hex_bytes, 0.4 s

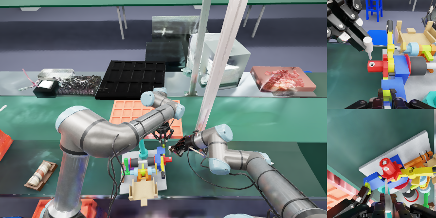R 46 812 468, -67 72 17, -41 -17 -90, 12. L -2 875 534, 5 73 -68, -100 0 -9, 14. Camera 974, 0 73 68, 100 0 0

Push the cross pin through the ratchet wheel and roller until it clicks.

8337FD82C800800800FFF800800800800800800FFE
